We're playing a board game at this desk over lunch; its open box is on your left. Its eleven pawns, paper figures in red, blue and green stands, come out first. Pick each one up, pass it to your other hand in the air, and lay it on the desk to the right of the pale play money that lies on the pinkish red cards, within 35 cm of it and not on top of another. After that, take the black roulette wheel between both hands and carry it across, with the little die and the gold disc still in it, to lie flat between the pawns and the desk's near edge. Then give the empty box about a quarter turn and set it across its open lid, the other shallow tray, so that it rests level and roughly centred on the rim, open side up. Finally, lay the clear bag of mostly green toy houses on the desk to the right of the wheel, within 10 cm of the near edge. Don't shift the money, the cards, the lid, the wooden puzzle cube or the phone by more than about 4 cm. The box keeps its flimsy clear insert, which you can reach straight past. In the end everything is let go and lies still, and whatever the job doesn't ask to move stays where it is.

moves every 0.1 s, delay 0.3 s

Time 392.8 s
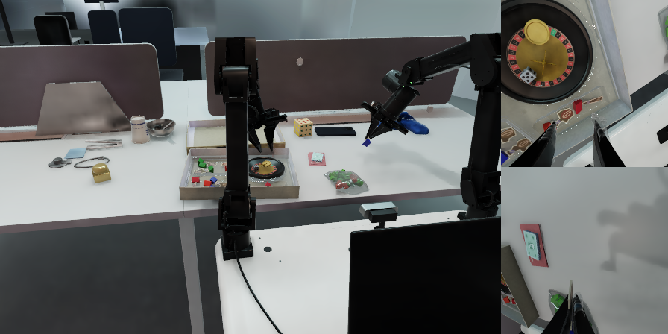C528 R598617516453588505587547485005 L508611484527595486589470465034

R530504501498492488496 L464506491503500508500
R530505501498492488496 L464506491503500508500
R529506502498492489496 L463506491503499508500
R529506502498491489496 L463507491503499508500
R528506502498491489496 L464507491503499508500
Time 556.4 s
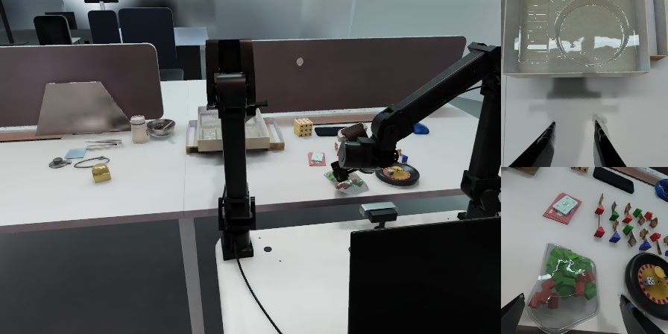C528 R573614470496558581593473524087 L490597503495584555600501508035

hold
hold
R497508513
R494516525
R492516526
R492522516
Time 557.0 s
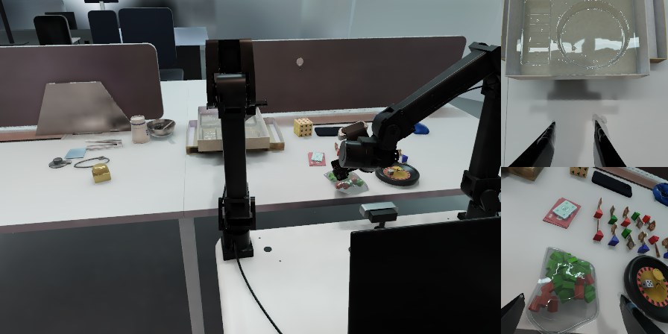C528 R573614471496557582593473523087 L490597504494583555600501509035

R494531510
R496532504
R496526501
R496518499
R497514499
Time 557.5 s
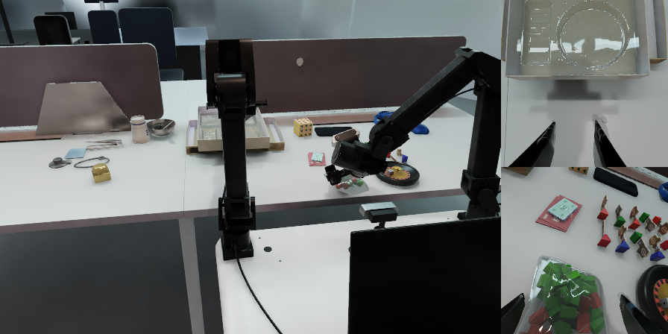C528 R572624480497556583593472522087 L490597504494583555600501509035

R498510499
R498508499
R498506499498500500460
R499505499498500500460
R499504499497500500460
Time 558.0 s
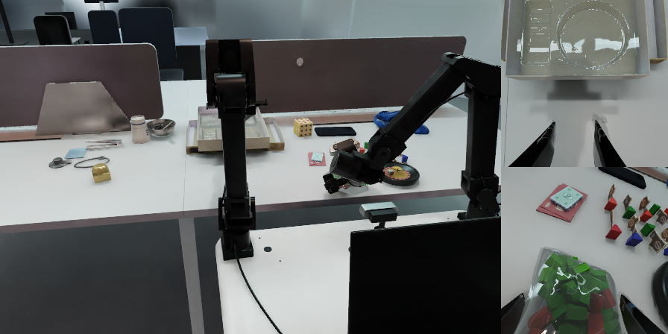C528 R571629479496556583594473523087 L490597504494583555600501509035

R499506498497500500460
R499506498497500500460
R499505498497500501460
R499499498497500501490
R499493498497500501490
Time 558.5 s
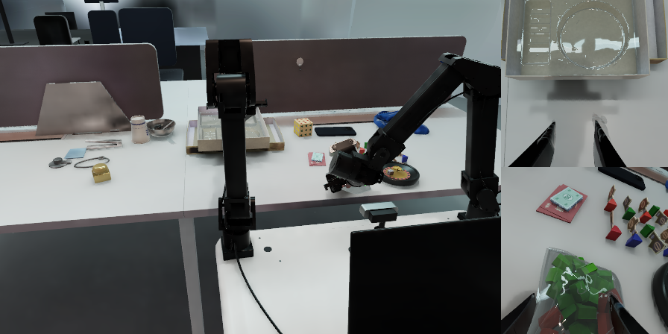C528 R571629480497555584593472522068 L490597504494583555600501509035

R500480498
R500467499
R500466501
R501474502503500499490
R502485502503500498490
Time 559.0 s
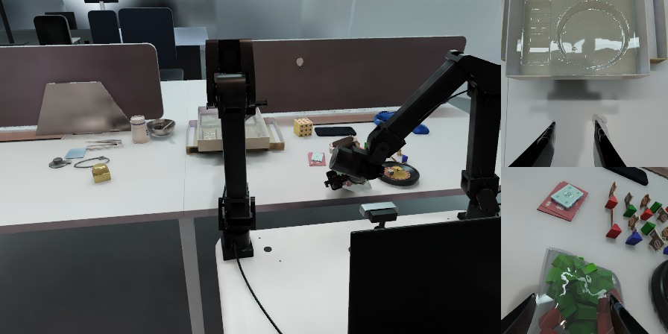C528 R570624479496559581594474524068 L490597504494583555600501509035

R501490502503500499490
R500492502503500500490
R500493502503500500490
R500493502503500500490
R500493502503500500490
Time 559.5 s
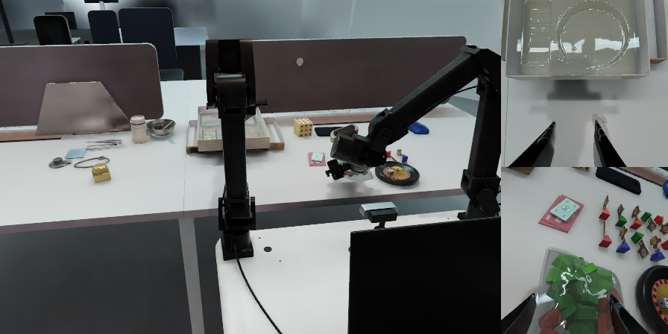C528 R571619479496559580593473524068 L490597504494583555600501509035

R500494502503500500490
R500495502503500500490
R500496502
R500498501
hold
hold
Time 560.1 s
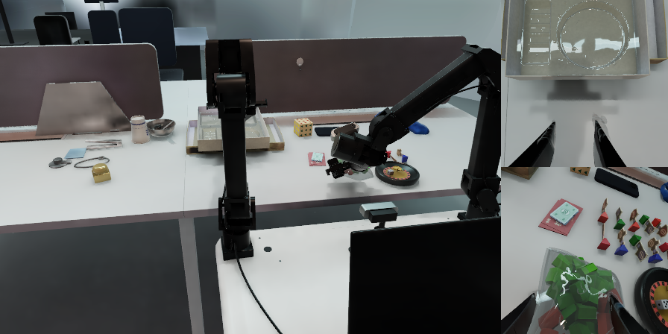C528 R571618479496558582594473523068 L490597504494583555600501509035

hold
R511497504500497499490
R521494509500494499490
R529493512500493500490
R530495511499492500490
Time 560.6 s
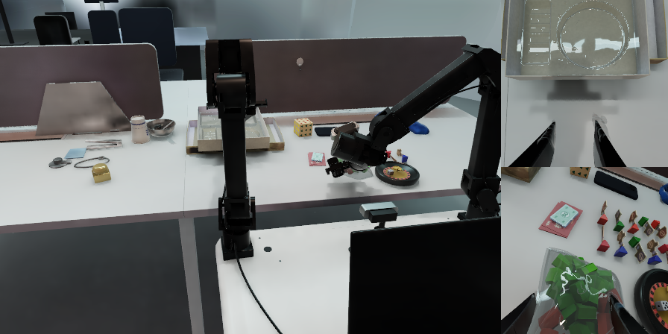C528 R572617479495557582593473524068 L490597504494583555600501509035

R527496510498493500490
R526497509498493500490
R529498508498493500490
R531497508498492500490
R519498505498493500490
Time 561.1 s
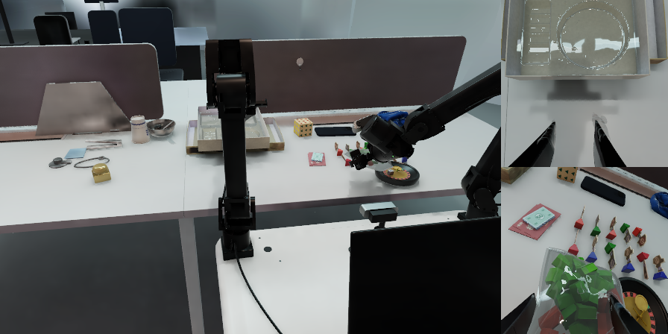C528 R588613486489556582591473531068 L490597504494583555600501509035

R519499505498493500490
R525500505498492500490
R531499507499492500490
R519501503498492500490
R518502502498492500490
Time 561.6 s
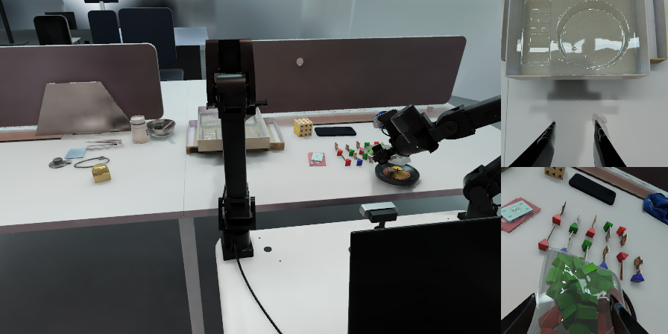C528 R603611490484556581590474536068 L490597504494583555600501509035

R524502503498491500490
R530501504499491500490
R517501501498491500490
R516502500498490500490
R523502501499489501490
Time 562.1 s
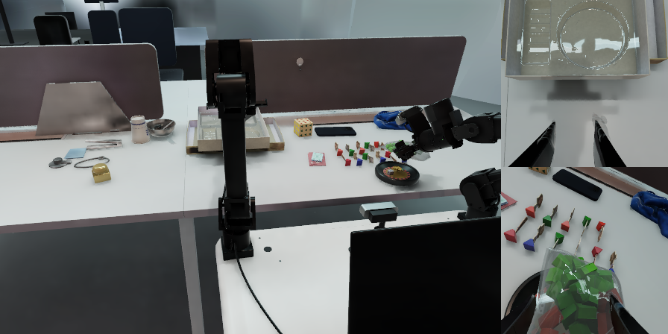C528 R619610493481557580588474540068 L490597504494583555600501509035

R528500503500489502490
R513500501500489502490
R513500500501488502490
R521499501502489502490
R528501501502489502490
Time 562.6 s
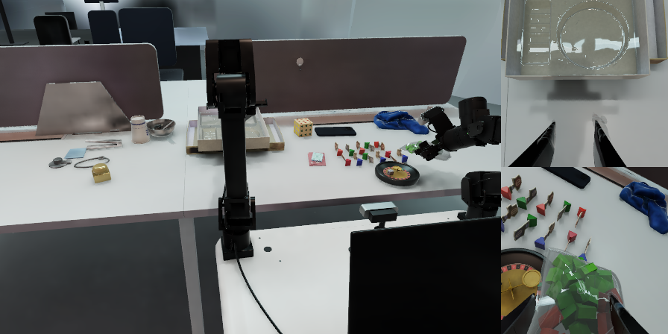C528 R633612494476560577585475546068 L490597504494583555600501509035

R515498501503489502490
R512504499504489502490
R516510498504489503490
R516511498504490503490
R506513499505489503490
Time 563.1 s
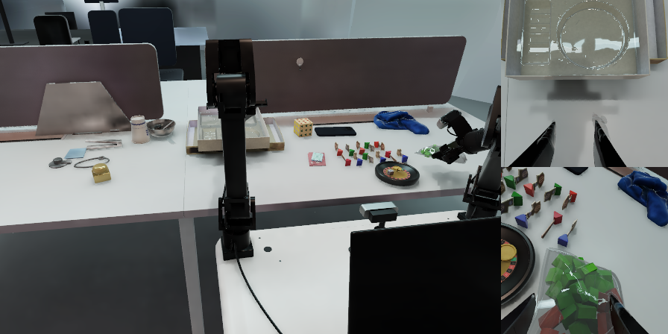C528 R646615494470561574581475553068 L490597504494583555600501509035

R500517499505488503490
R497517500505491503490
R495513502506495502490
R494506503506497503490
R495505502503498504490
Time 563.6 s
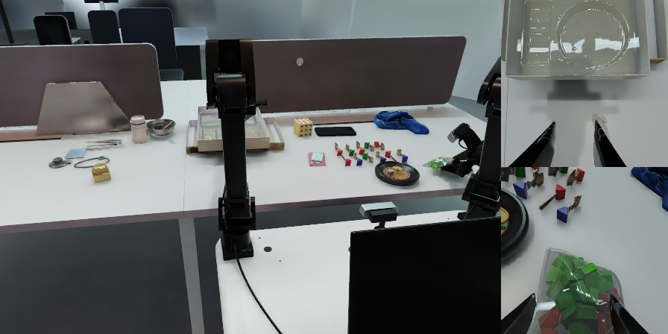C528 R652627492462562568575477563068 L490597504494583555600501509035

R495504500501499504490
R495504498500500504490
R495504497499500504521
R495503497498500504521
R495502497498500504518
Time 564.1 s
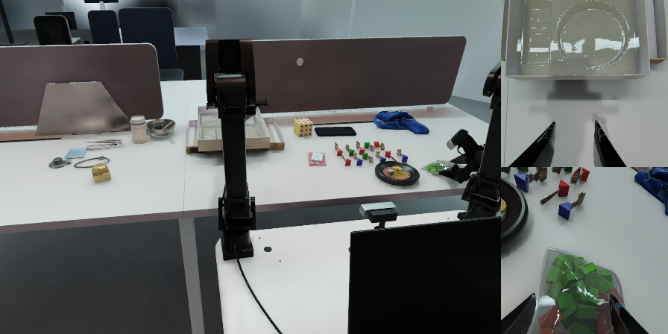C528 R652629494460558571572472563068 L490597504494583555600501509035

R495500498499500504500
R496500499500500504500
R496500499500500504500
R496500499
R497487499
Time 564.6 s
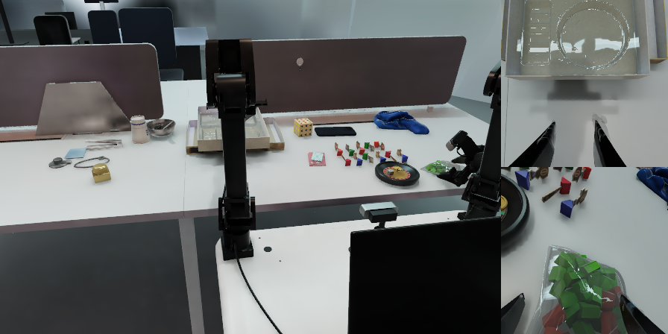C528 R652629493460558571573473563087 L490597504494583555600501509035

R498475499
R502461499
R504455497
R504460493
R503467491
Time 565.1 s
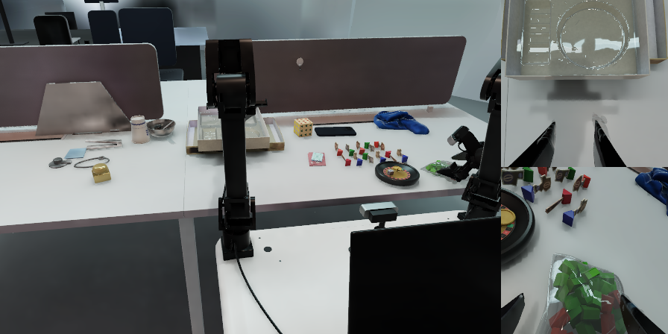C528 R651622493459558570574477563087 L490597504494583555600501509035

R501480494
R499488499503498500500
R499494502503498499500
R501494504504499499500
R501494504504499498500
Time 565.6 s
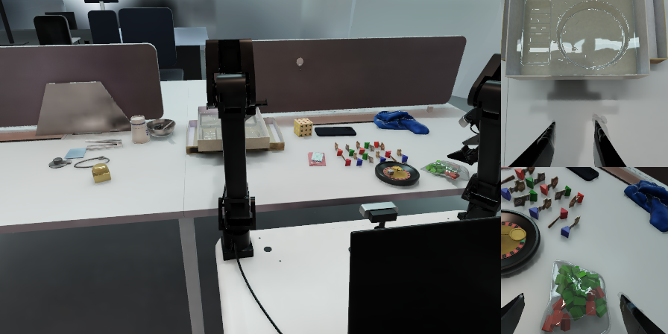C528 R653611489458559569575479563087 L490597504494583555600501509035

R501494504504499498500
R501495503503499499500
R501497502
R500498501
hold
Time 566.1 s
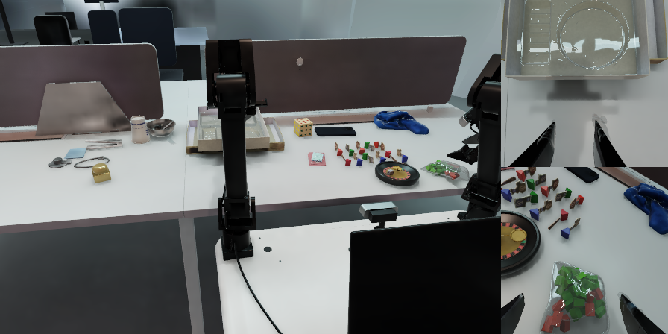C528 R653610490458558570574477563087 L490597504494583555600501509035

hold
hold
hold
hold
hold
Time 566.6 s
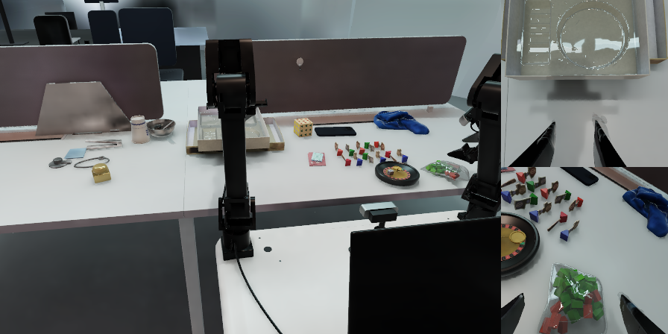C528 R653610490458558570574476563087 L490597504494583555600501509035

hold
hold
hold
hold
hold
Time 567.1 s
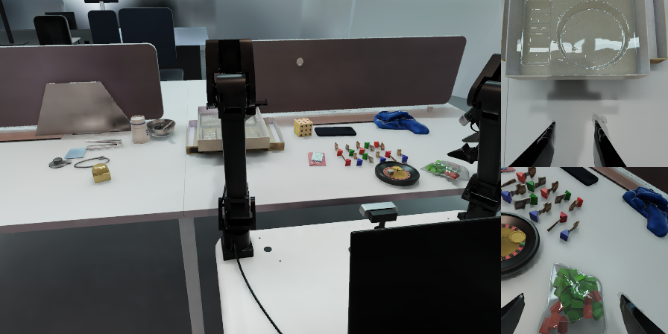C528 R653610490458558570574476563087 L490597504494583555600501509035

hold
hold
hold
hold
hold
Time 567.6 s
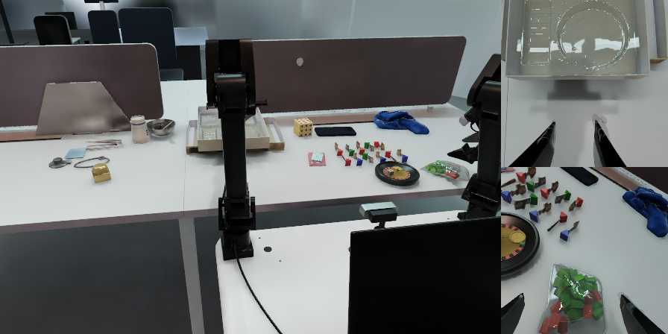C528 R653610490458558570574476563087 L490597504494583555600501509035

done
